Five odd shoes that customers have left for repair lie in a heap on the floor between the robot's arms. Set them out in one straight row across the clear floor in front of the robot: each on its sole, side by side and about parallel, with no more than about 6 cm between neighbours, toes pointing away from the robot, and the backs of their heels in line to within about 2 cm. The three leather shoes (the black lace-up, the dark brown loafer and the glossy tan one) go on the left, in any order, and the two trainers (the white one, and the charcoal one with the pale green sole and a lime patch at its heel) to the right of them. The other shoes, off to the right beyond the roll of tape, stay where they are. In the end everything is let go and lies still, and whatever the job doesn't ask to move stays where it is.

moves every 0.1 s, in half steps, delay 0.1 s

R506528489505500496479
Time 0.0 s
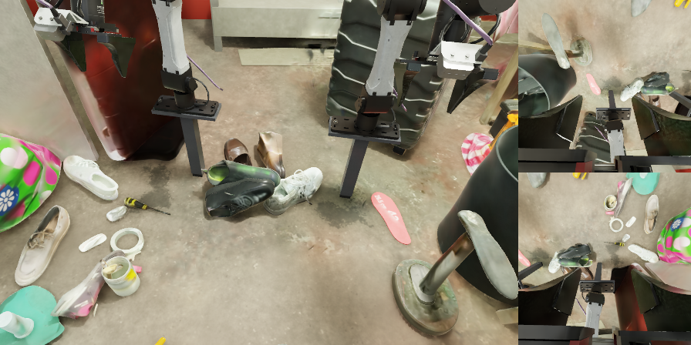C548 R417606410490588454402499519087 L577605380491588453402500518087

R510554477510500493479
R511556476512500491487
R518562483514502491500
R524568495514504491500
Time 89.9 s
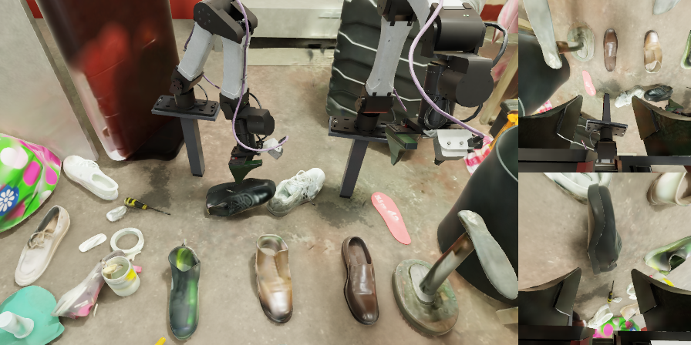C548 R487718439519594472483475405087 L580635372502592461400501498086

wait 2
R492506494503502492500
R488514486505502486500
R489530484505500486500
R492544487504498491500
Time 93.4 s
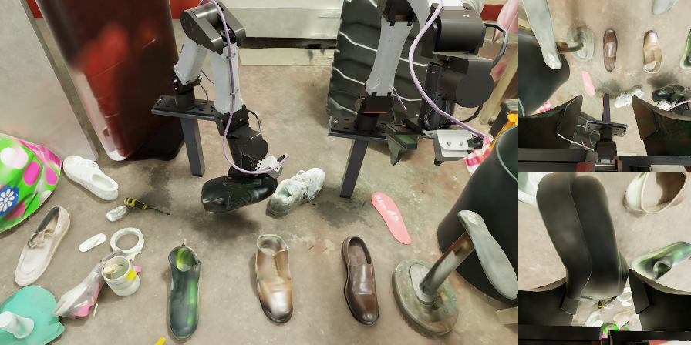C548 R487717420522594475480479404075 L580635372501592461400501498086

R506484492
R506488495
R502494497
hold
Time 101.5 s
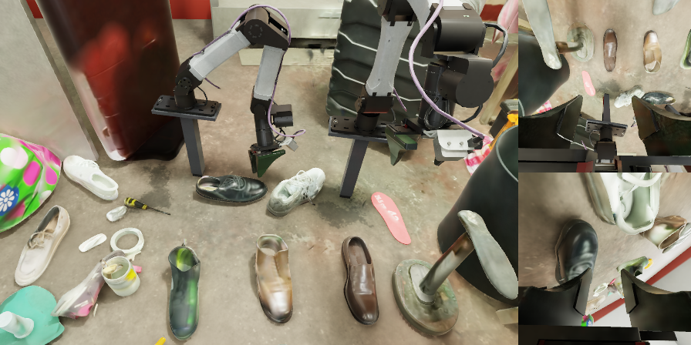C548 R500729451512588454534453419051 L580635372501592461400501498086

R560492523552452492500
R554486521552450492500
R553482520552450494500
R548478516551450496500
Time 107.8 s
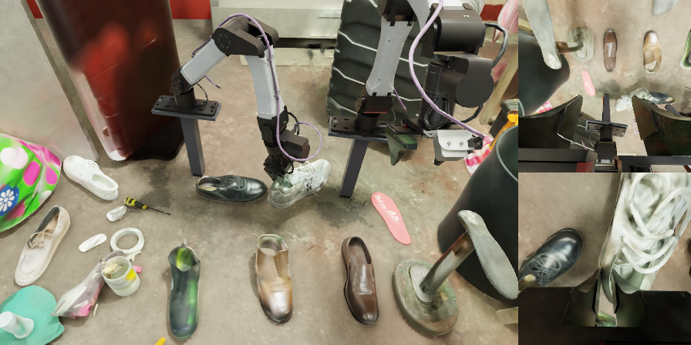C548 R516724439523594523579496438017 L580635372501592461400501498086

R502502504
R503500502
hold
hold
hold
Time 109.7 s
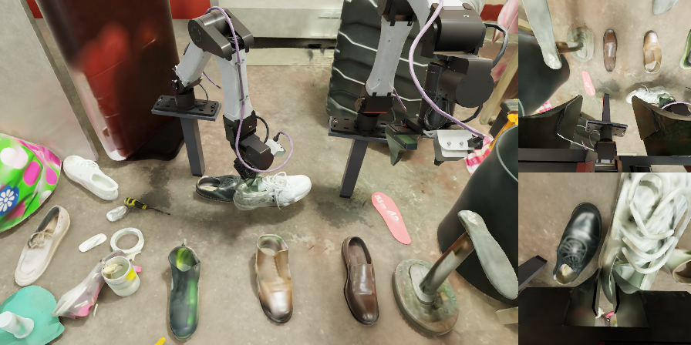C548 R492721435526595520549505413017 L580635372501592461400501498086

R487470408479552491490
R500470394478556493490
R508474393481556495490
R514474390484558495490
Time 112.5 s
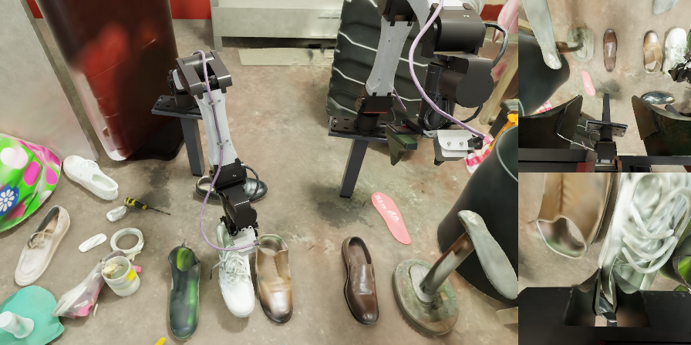C548 R488729386519595477407509464017 L580635372501592461400501498086

R484542455481516508490
R485538454481514508490
R485538454481514508490
R485538454483514509490
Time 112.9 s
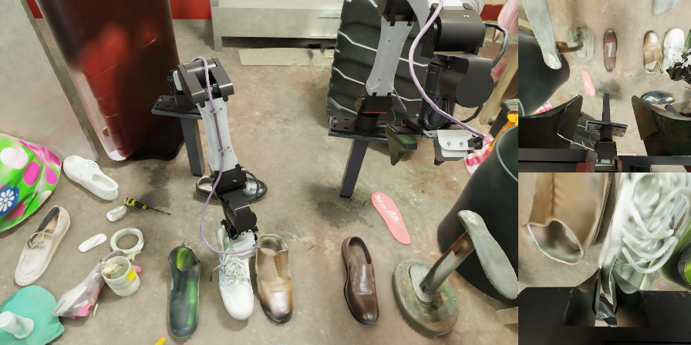C548 R488733385519595476407509465017 L580635372501592461400501498086

R483538457483514509490
R482534461483514509490
R481528463483514509490
R481524463484514511490
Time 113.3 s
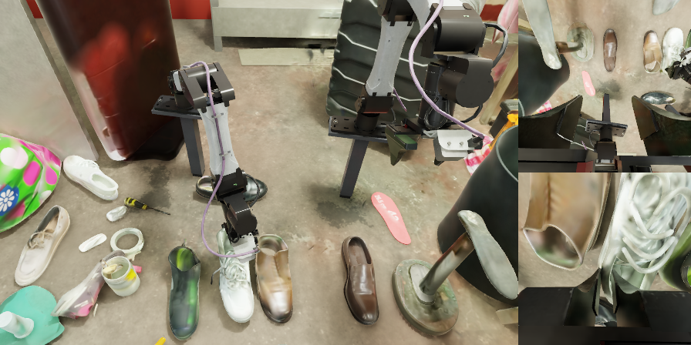C548 R488735384519595476407509466017 L580635372501592461400501498086

R481522463484514511490
R479522464486512509490
R481524465486512509490
R480520470486510509490
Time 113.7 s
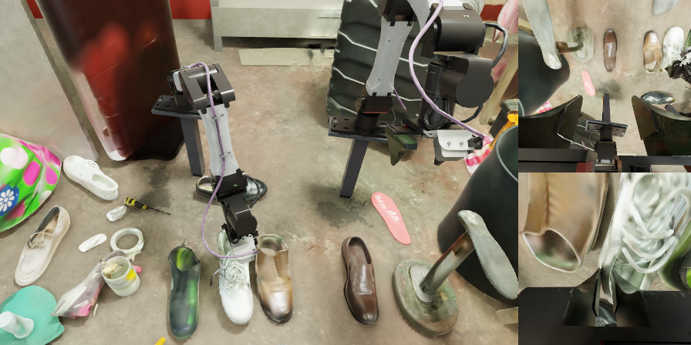C548 R488736383518595474406509467017 L580635372501592461400501498086

R487510475488508509490
R493500477491506506490
R499496482493502502490
R500496490
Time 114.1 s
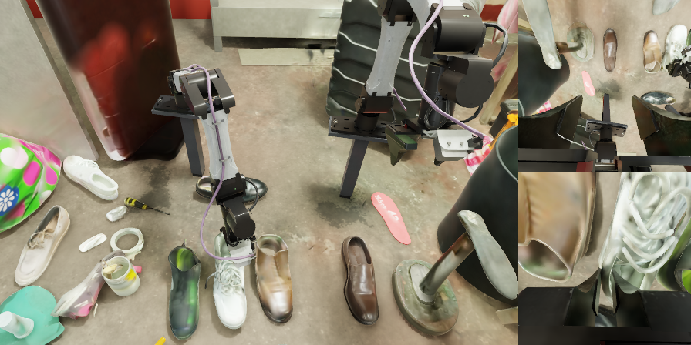C548 R486738381513594470405504471017 L580635372501592461400501498086

hold
R498502506
R498502506
R498502506
R498502506
R498502506
R498502506
R498502506
R498502506
R500502507
R500502507
R500502507
R500502507
R500502507
R500502507
R499516504
R499532504
R500538503
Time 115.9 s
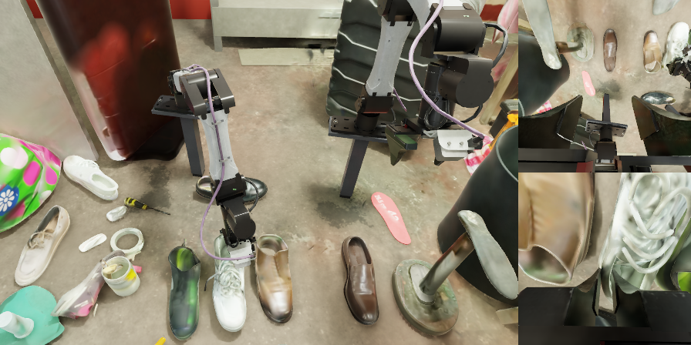C548 R486739380513594468404503471017 L580635372501592461400501498087

R504532495
R509518482492500497490
R512514474491500496490
R510512477492500497526
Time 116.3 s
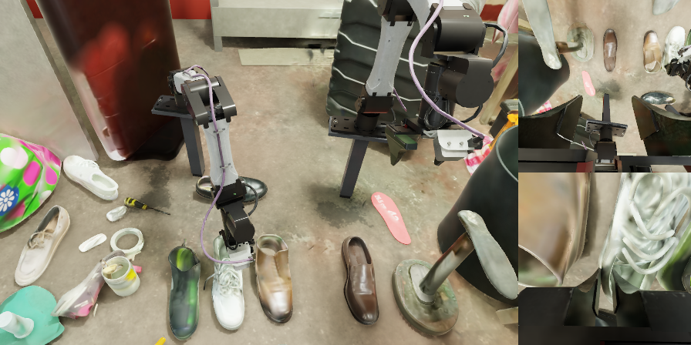C548 R484744382511595471404503471017 L580635372501592461400501498087

R511508478492500497526
R510508480492500497522
R502510494
R500512500
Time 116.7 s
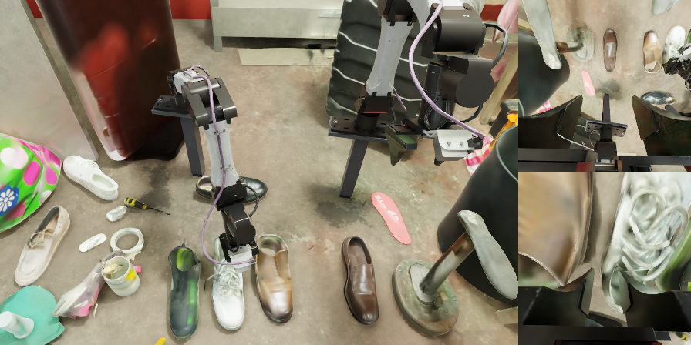C548 R486744379513594468404503471041 L580635372501592461400501498087

R499512504
R499510504
R502494501
R501480498
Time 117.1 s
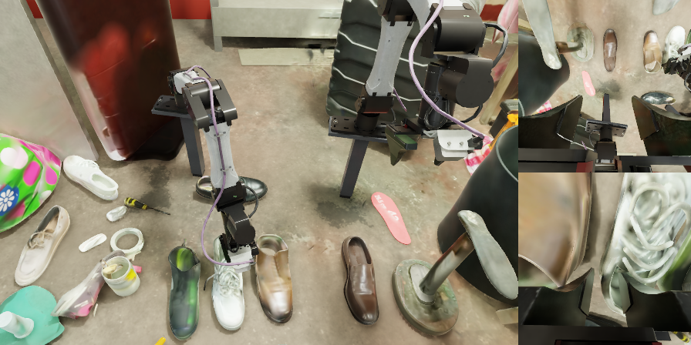C548 R486745380513594468404503471041 L580635372501592461400501498087

R501464498
R501450498
R502416501
R502384497
R487378520504486498500
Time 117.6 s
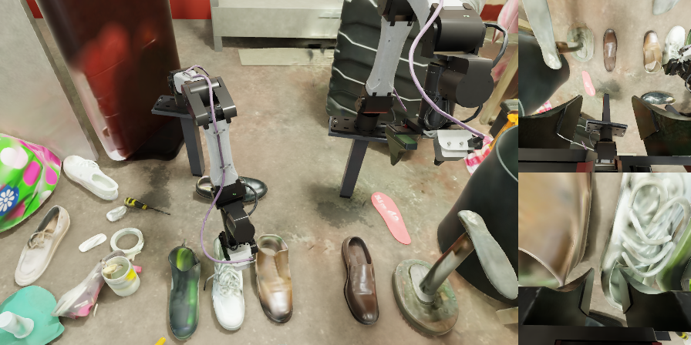C548 R485742381513594468404503471041 L580635372501592461400501498087

R468390549510470500500
R450432582517460501507
R445464602521454499507
R463480585520460497505
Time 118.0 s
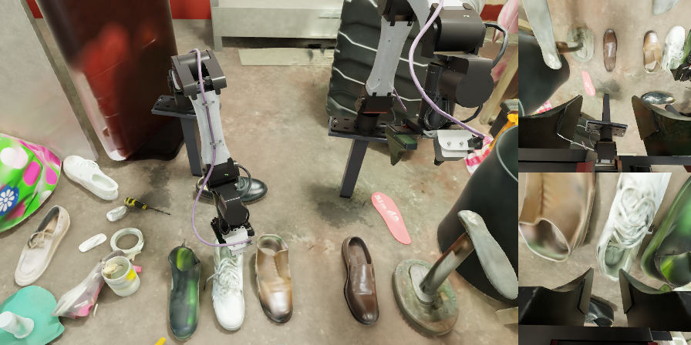C548 R480728385515594470408502460046 L580635372501592461400501498087

R472480579516458492500
R478474571510454487500
R484472561508460486500
R483476562505460484500
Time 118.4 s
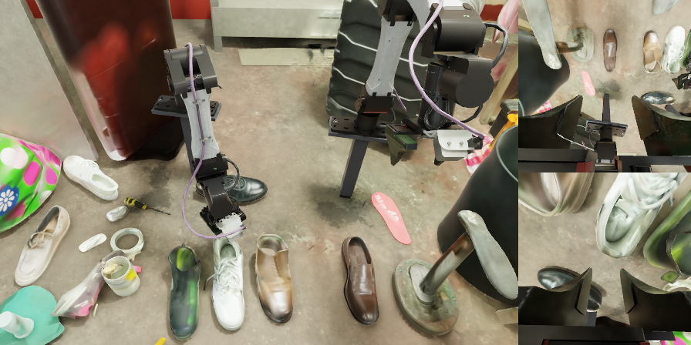C548 R472730398519597483417507445048 L580635372501592461400501498087

R485478559503458480500
R486476558503462480500
R479474554502462481500
R474470551501462483500
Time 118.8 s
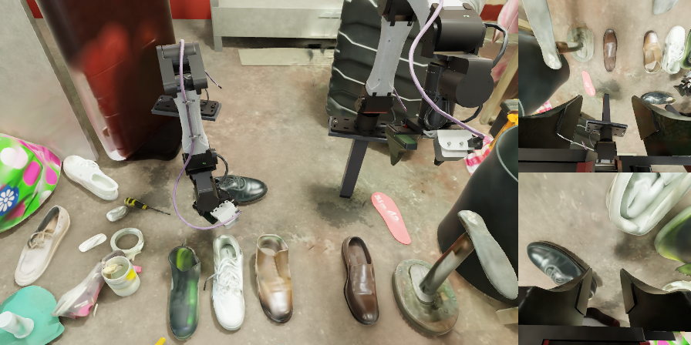C548 R467731409526596492428514432048 L580635372501592461400501498087

R470468555502462484500
R469464564505458484500
R470462573506454485500
R479462574510458487500
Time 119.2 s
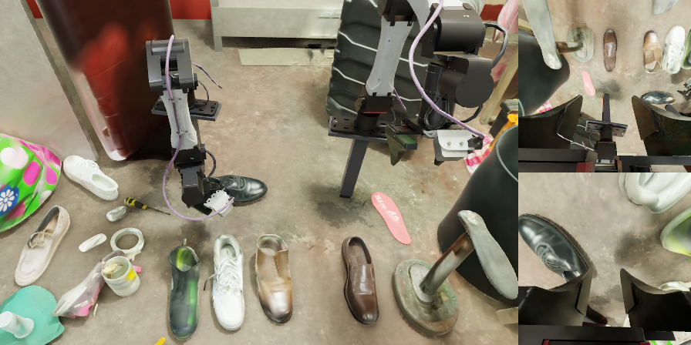C548 R459729417530595497441517421048 L580635372501592461400501498087

R483466588514458485500
R487470593515458484500
R487470596518462483500
R496482585516468485500
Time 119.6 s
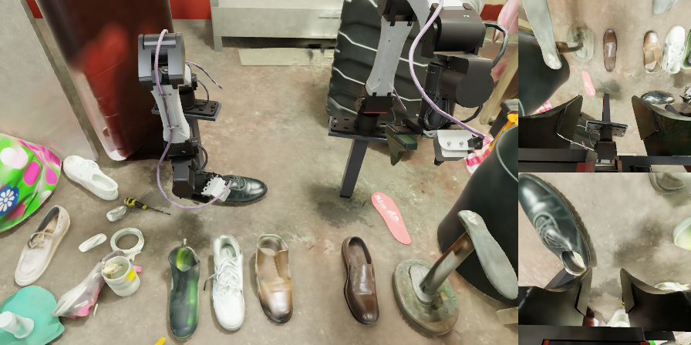C548 R454727426533594505457519412048 L580635372501592461400501498087

R505492569514476485500
R510498563512480484500
R512502564514486485500
R510504563515490486500
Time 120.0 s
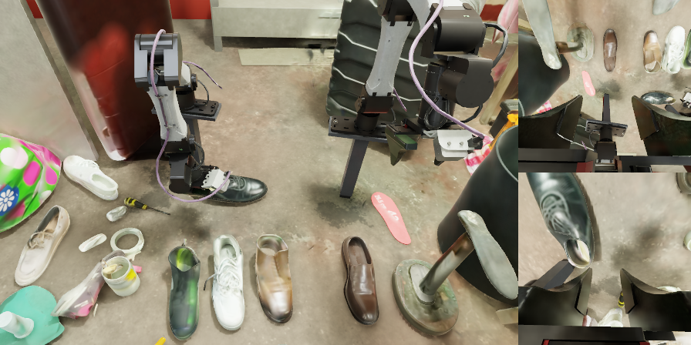C548 R453728431534593511469522407048 L580635372501592461400501498087

R512504554512492487500
R511502548511494488500
R511502546511496488500
R511502548511496488500
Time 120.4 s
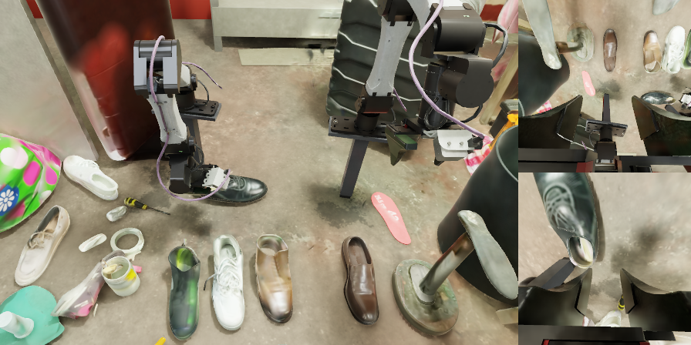C548 R452730434535593513474523406048 L580635372501592461400501498087

R512498547511496488500
R513494542511498488500
R514490538512500491500
R513490535512500491500
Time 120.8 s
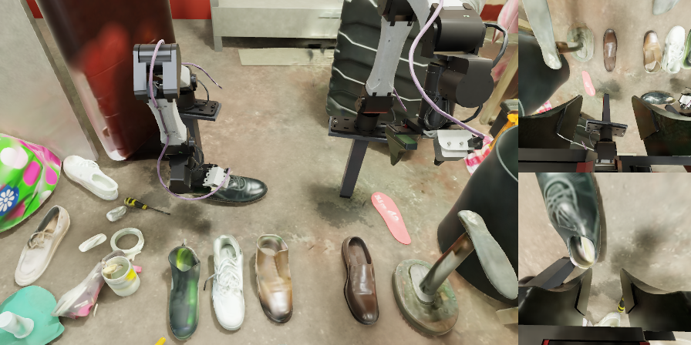C548 R452731436535592514476524406048 L580635372501592461400501498087

R514490538512502491500
R514490538512502491500
R511490536512502491500
R507492523509500494500
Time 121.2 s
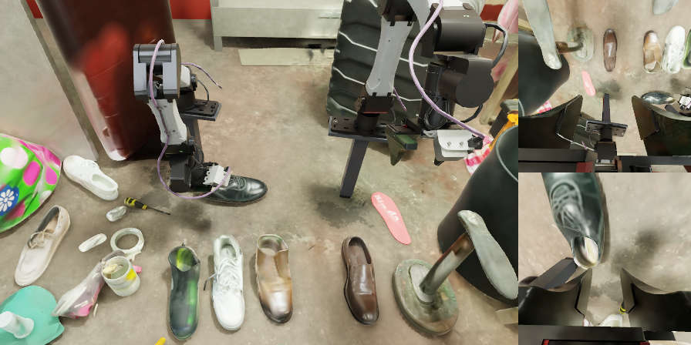C548 R453731438537591516476526406048 L580635372501592461400501498087

R505494514507500498500
R500494513506500499500
R500496510
R498496509
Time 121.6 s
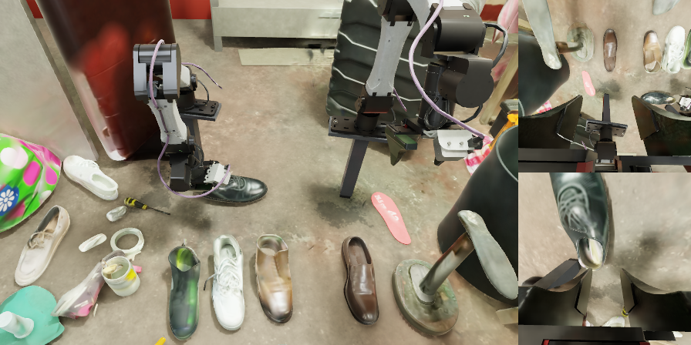C548 R454730439539590517477528407048 L580635372501592461400501498087

R498498506
hold
hold
hold
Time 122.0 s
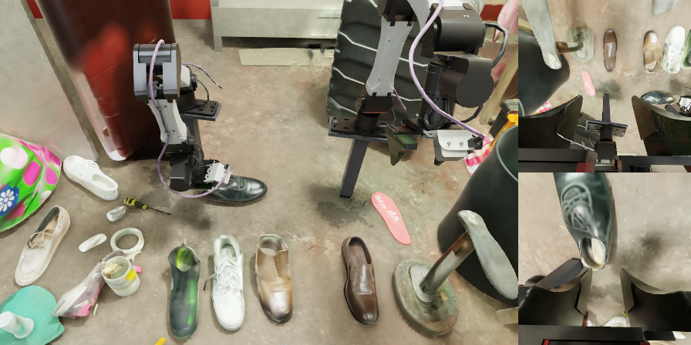C548 R454730440539590519477529407048 L580635372501592461400501498087

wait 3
R500512500
R500526503
R502538507
R504550505
R504554495493500500500
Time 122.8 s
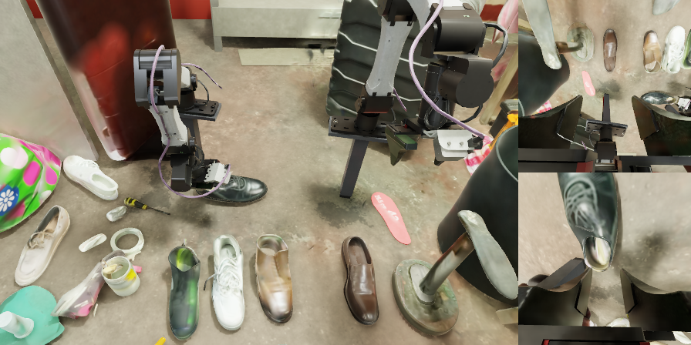C548 R454733444539589522477533408048 L580635372501592461400501498087

R505556484490500500500
R507556480487500500500
R507558478487500500500
R509552479487500500500
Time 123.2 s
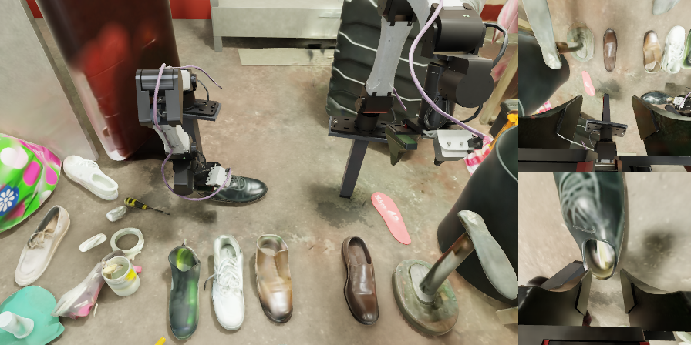C548 R454739447539589524477534409048 L580635372501592461400501498087

R508546483490502500500
R507532478488502499500
R507524475488502499500
R507516475490502500460
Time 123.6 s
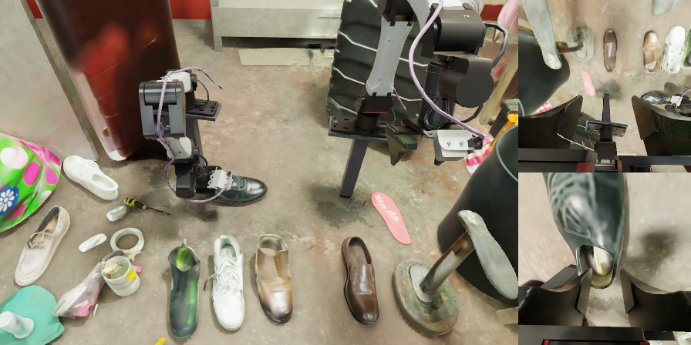C548 R454744448539589523478533408048 L580635372501592461400501498087

R507516478490502500460
R507514480493502500468
R506512489496502499489
R506512492496500499491
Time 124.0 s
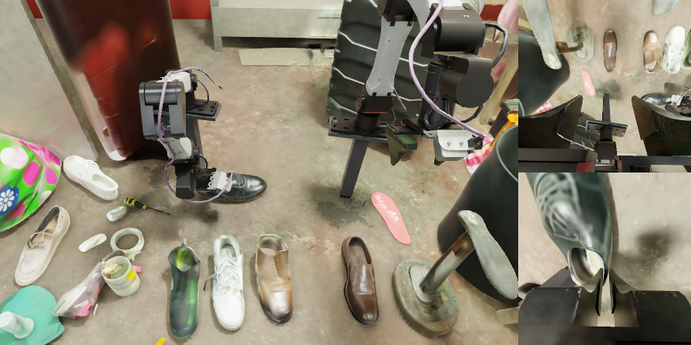C548 R454745445539590520477530407010 L580635372501592461400501498087

R504510498498500499492
R504510498498500499492
R504508498498500499492
R502496487
R504484475
R505464456
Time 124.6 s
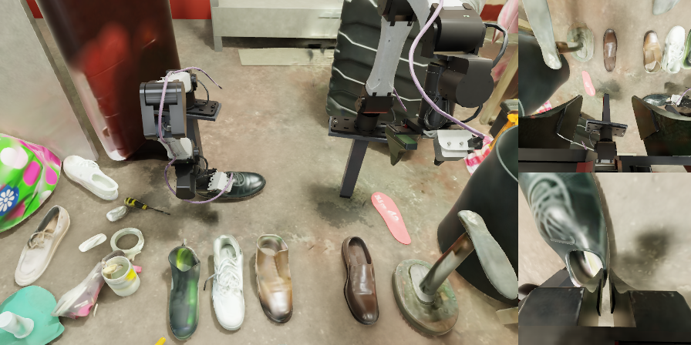C548 R454745445539590519477530407009 L580635372501592461400501498087

R506444439
R508418423
R510404430
R509426472512502497492
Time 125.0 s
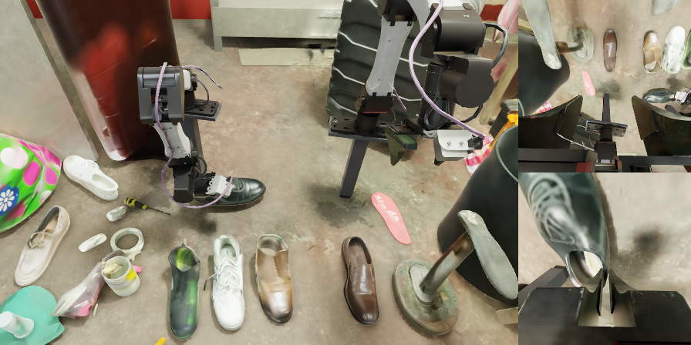C548 R454739432538592513477523405009 L580635372501592461400501498087

R506452512518502499492
R505474539521502499492
R505480539520502497492
R507480528515502496492
